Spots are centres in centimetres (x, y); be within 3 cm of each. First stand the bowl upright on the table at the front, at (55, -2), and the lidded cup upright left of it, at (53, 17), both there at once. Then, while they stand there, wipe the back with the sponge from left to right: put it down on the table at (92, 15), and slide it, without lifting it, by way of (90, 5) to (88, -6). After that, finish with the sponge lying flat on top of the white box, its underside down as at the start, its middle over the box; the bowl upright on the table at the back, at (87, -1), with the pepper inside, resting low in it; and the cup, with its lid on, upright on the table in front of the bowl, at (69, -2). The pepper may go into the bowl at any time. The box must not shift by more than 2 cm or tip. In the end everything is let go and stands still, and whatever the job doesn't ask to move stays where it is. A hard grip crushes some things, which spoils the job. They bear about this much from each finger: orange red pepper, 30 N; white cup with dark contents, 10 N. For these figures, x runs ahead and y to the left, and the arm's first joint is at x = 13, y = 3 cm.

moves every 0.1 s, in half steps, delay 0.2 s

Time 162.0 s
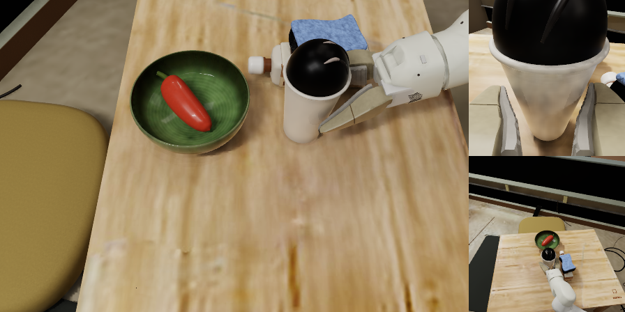C563 R528620338405531489512500401097e654586421

R501502504
hold
hold
R525474507500500502500e529486506
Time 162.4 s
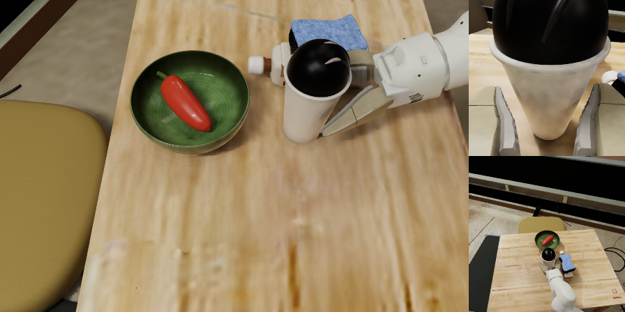C563 R528621338405531488512499401103e656589420

R589428515e588442519
R643408521e638404522
R627430526504502501500e630412514
R563468520506502501500e571454503
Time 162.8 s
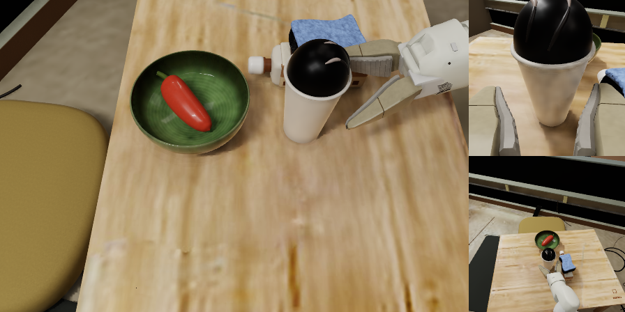C563 R540613338406531487513497401103e663583422

R516488511
hold
hold
hold
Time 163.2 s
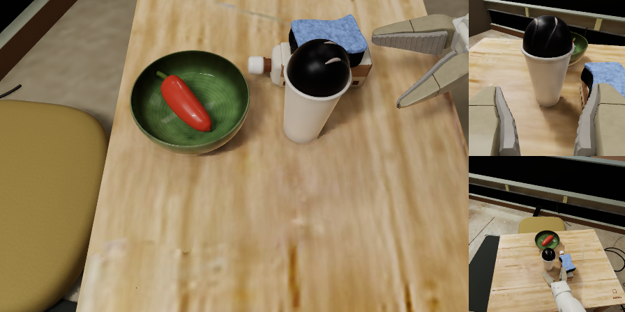C563 R551607341405531488512499401103e678573423

hold
hold
hold
hold
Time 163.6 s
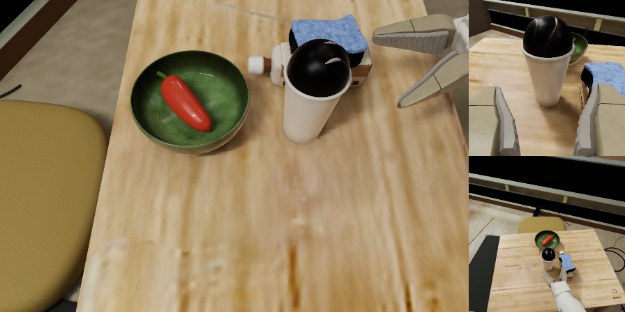C563 R552607341405530488512500401103e678573423

hold
hold
hold
hold
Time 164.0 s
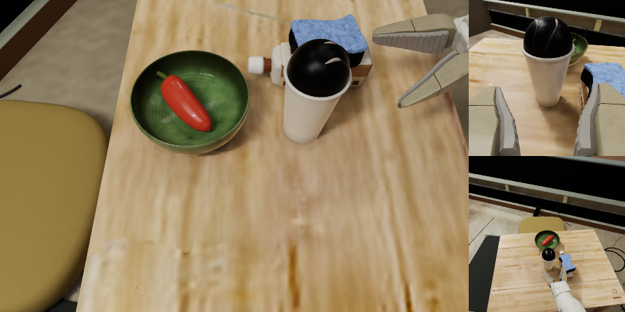C563 R552606341405530488512500401103e678573423

hold
hold
hold
hold
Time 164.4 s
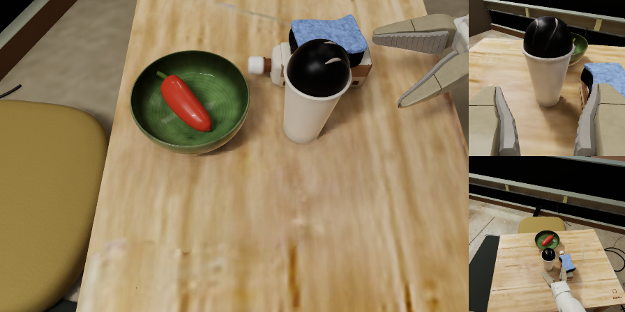C563 R552607341405530488512500401103e678574423

done
